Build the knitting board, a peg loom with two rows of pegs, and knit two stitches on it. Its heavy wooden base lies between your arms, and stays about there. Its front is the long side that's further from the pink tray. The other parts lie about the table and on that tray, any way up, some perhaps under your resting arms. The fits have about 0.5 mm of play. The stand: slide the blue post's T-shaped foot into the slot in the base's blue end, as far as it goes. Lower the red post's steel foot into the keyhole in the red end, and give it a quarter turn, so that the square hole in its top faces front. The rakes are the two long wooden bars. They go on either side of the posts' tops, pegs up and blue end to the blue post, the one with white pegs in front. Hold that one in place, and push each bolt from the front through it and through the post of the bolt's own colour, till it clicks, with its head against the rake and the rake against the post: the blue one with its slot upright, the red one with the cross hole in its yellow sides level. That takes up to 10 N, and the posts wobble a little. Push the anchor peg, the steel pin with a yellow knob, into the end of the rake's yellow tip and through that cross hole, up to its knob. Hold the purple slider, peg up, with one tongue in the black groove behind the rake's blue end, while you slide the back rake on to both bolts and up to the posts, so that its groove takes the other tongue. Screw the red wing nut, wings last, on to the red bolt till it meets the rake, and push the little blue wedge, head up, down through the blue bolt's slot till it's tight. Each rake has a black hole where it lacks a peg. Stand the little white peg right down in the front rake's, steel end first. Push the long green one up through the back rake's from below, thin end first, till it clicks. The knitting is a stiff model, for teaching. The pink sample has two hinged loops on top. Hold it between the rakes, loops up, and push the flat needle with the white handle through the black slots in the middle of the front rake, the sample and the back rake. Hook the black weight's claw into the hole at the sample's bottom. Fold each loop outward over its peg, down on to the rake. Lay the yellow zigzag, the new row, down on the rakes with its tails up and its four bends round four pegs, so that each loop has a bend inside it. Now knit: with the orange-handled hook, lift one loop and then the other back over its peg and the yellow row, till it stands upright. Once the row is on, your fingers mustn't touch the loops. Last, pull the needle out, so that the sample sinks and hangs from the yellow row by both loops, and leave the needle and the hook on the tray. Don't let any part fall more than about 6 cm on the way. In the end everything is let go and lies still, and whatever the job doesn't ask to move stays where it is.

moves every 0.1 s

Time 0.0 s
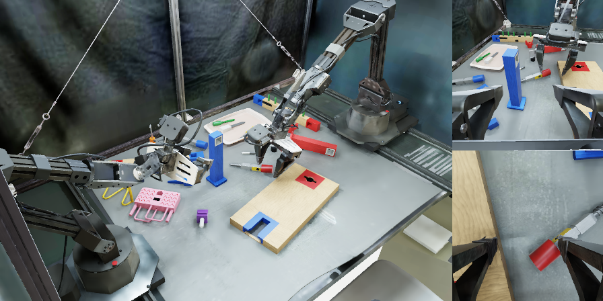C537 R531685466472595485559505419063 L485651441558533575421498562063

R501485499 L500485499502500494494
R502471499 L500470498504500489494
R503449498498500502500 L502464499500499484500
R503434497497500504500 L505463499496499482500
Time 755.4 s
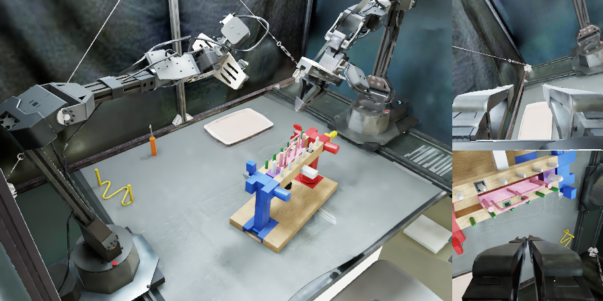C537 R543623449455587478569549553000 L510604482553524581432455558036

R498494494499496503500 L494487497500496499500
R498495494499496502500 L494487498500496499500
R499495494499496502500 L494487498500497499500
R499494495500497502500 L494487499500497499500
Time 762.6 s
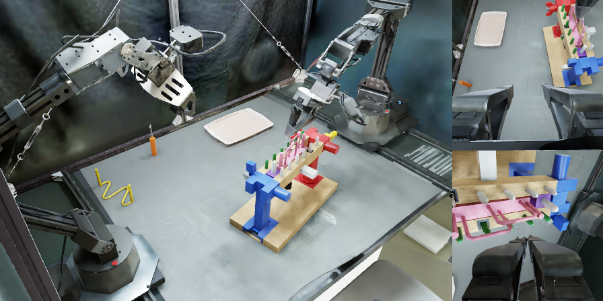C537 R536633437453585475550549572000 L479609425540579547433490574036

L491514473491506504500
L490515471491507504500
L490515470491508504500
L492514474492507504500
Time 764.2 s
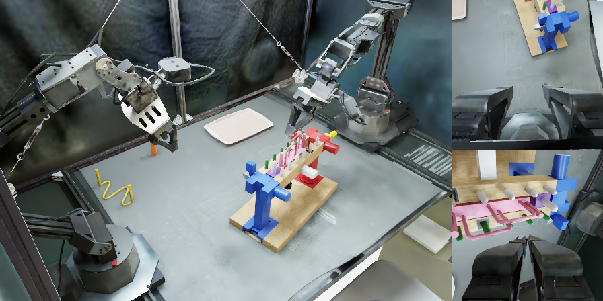C537 R536633437453585475550549572000 L473618407541587527447499585036

L500507499
L500506499
L500505499
L500505500
L500506500
L500506500
L500505499
L500506500
L500505500
L500506500
L500505500
L500505500
L500506500
R497505498 L500506500
R495509497 L500505500
R494512497 L500506500
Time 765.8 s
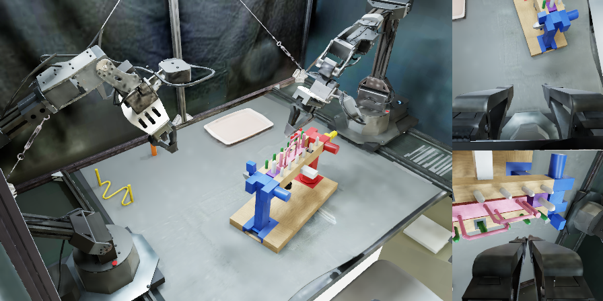C537 R536633437452584473549550571000 L472619407541587526447499585036

R496513497 L501504500
R496514497 L500504500
R496515497 L501503500
R495515497 L501503500
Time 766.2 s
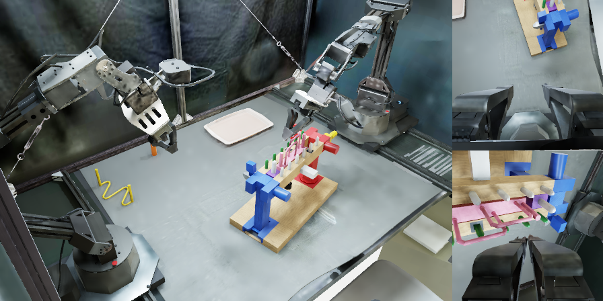C537 R534635436452584473549551571000 L472619407541588526447499585036

R495515498 L500504500
R495515498 L501504500
R496513499 L501503500
R498510499 L500503500
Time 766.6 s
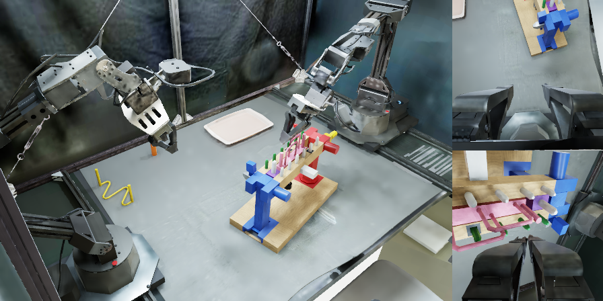C537 R533637435452584473549551571000 L472619407541588526447499585036

R499509499 L500504500
R499509500 L501503500
R499506500 L501503500
R500503500 L500504500
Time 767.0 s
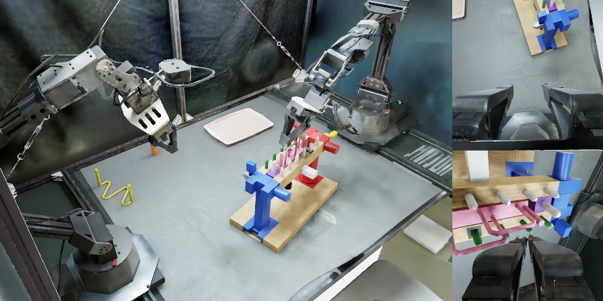C537 R533639435453584474549549571000 L472619407541588526447499585036

R500503500 L500503500
R500503500 L501503500
R500502500 L501503500
R500502500 L501503500
R500502500 L500503500
R500502500 L500503500
L500503500
L501503500
L501503500
L501503500
L500503500
L500504500
R503501497 L501503500
R506501495 L500503500
R508502493 L500503500
R510501491 L501503500
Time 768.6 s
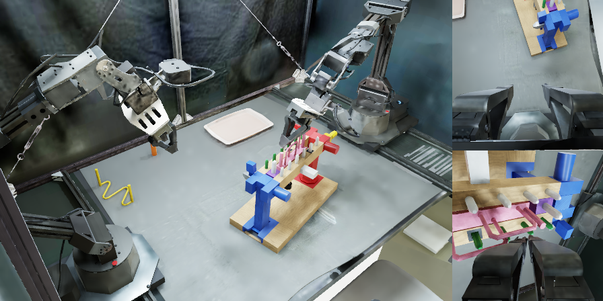C537 R533639435453584475550549571000 L472619407541588526447499585036

R513502489 L500503500
R514504488 L500503500
R514507488 L501503500
R514508489 L500503500
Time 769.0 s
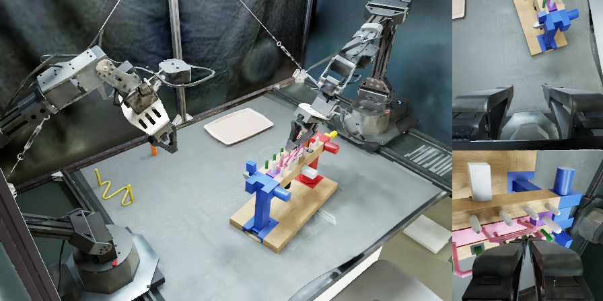C537 R537641432453585475550549571000 L472619407541588526447499585036

R512506491 L500504500
R511505492 L501503500
R513498493 L501503500
R515494495 L500503500
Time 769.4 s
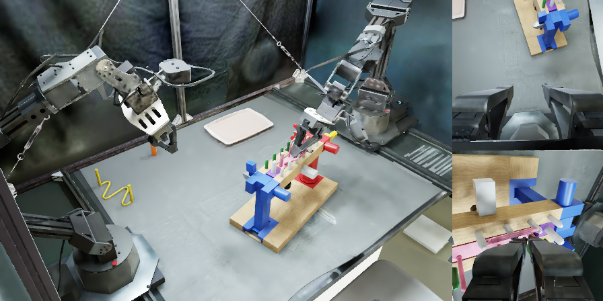C537 R540643430453585475550549572000 L472619407541588526447499585036

R515496494 L500503500
R513499492 L500503500
R512503492 L501503500
R511507491 L501503500
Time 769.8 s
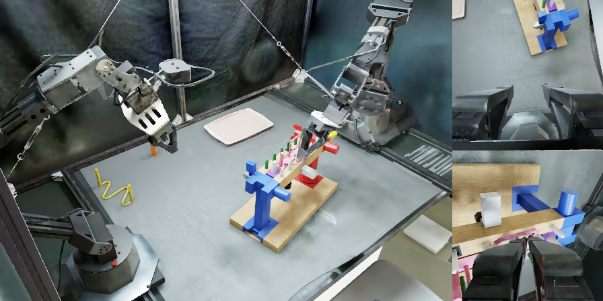C537 R543644428453585475550549571000 L472619407541588526447499585036

R509511493 L500503500
R507512494 L500503500
R504513496 L501503500
R504513497 L500503500
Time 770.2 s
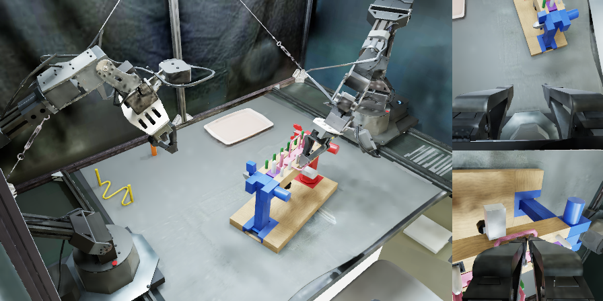C537 R544648427453585475550549571000 L472619407541588526447499585036

R504508497 L500503500
R504505498 L501503500
R508493494 L500503500
R513483491 L500503500
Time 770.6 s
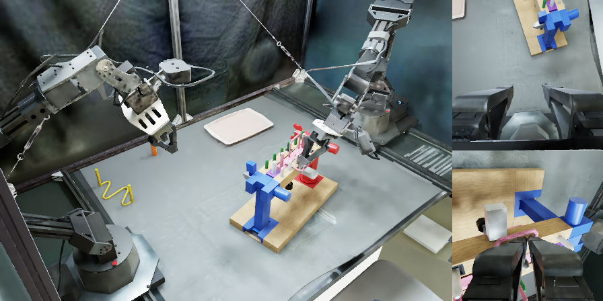C537 R545648427453585476550549572000 L472619407541588526447499585036

R516474487 L501503500
R516468485 L501503500
R511475488 L501503500
R505484493 L500503500
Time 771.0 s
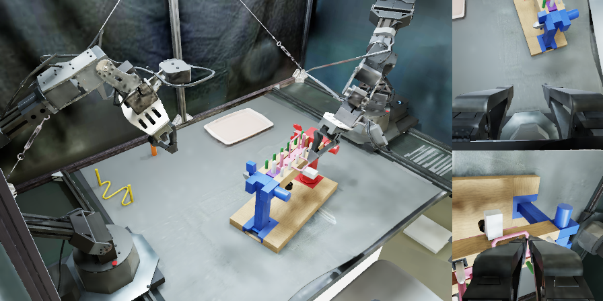C537 R548642425454585476550547572000 L472619407541588526447499585036

R503489495 L500503500
R502491495 L501503500
R502491496 L500504500
R502491495 L500503500
R502491495 L501503500
R502491496 L500503500
R502491496 L500503500
R502491495 L500503500
R502491495 L501503500
R502492496 L500503500
R502492495 L501503500
R502492495 L500503500
R499482502499501498500 L501503500
